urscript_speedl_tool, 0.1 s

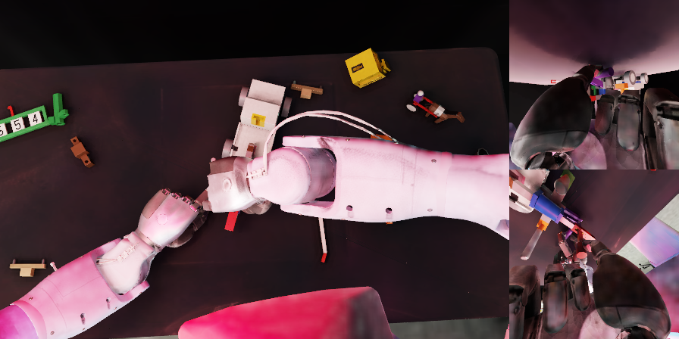R -38 810 105, -1 100 3, 96 2 -27, 15, tips -48 -77 196, -45 -100 197, -28 -75 101, -8 -76 93, 11 -84 84. L -98 928 123, 45 80 40, 20 -53 83, 13, tips -44 85 192, -44 106 191, -28 79 97, -7 80 91, 12 87 82. Camera 946, 0 98 20, 100 0 0

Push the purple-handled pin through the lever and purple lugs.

speedl(in_tool([-0.001, 0.000, 0.014, 0.00, 0.00, 0.00]), a=5) # right
rq_move(255) # right
set_thumb([0.000, 0.000, 0.000]) # right
set_index([0.000, 0.000, 0.000]) # right
set_middle([0.000, 0.000, 0.000]) # right
set_ring([0.000, 0.000, 0.000]) # right
set_little([0.000, 0.000, 0.000]) # right
speedl(in_tool([0.000, 0.000, 0.000, 0.00, 0.00, 0.00]), a=5) # left
rq_move(255) # left
set_thumb([0.000, 0.000, 0.000]) # left
set_index([0.000, 0.000, 0.000]) # left
set_middle([0.000, 0.000, 0.000]) # left
set_ring([0.000, 0.000, 0.000]) # left
set_little([0.000, 0.000, 0.000]) # left
